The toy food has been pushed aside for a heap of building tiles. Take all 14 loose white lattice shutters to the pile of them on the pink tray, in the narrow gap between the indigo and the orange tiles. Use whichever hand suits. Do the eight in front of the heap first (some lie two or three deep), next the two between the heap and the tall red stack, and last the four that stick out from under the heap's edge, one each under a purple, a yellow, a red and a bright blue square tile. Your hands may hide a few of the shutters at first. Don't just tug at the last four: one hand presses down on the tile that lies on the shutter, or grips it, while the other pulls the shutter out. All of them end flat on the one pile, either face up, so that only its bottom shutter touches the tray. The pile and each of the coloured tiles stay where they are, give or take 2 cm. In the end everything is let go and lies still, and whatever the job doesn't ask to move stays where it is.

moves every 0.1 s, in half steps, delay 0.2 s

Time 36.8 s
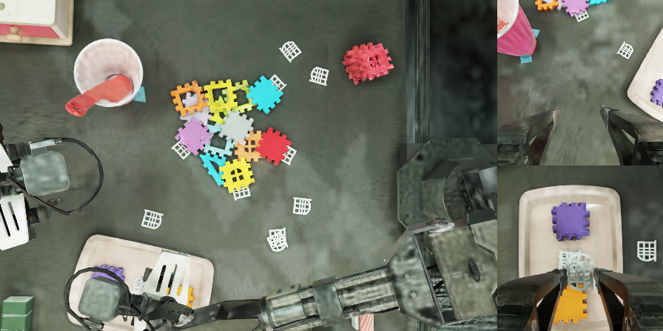C582 R484701207469595505475496403029 L450688251538592511470501595051

R494526489
R495522493
R498524498
R502528498
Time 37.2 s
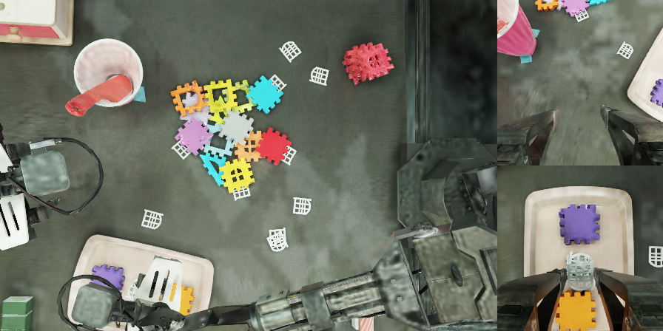C582 R482702205469595504475496403029 L450688251538592511470501595051

R504530501
R504526501
R506522501
R506520503
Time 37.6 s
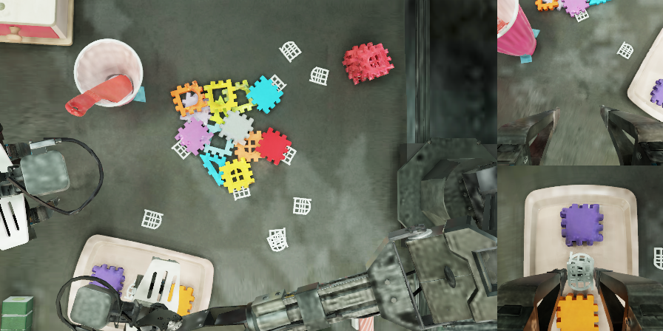C582 R481704204469595504476496403029 L450688251538592511470501595051

R506520503
R505520505
R505520505
R506514503
R504508503
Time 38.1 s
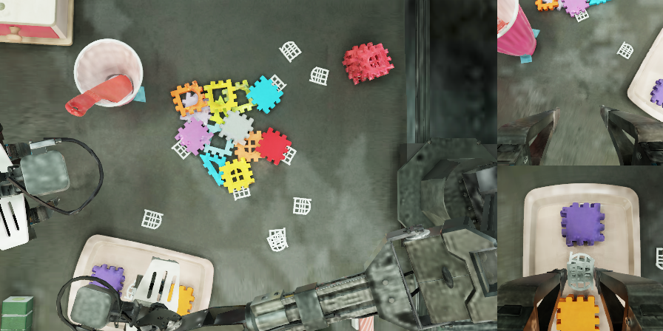C582 R482705204469595504476497403029 L450688251538592511470501595051

R504506501
R504506501
hold
hold
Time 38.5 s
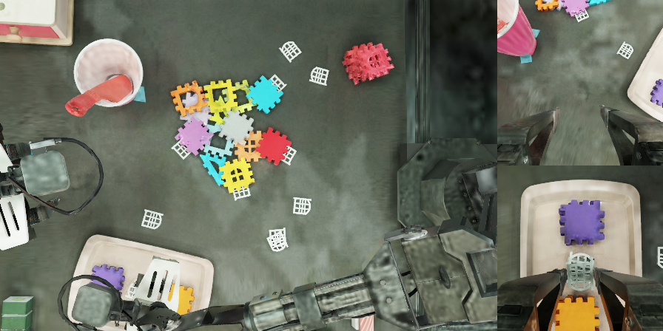C582 R482706204470595504475497403029 L450688251538592511470501595051

hold
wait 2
R500500500500500500514
R500500500500500500508
hold
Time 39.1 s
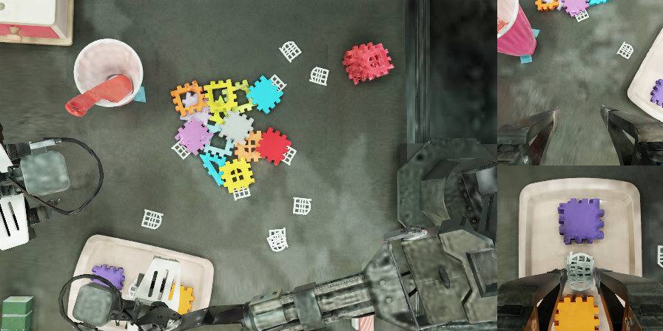C582 R482706204470595505475497403033 L450688251538592511470501595051

hold
hold
hold
hold
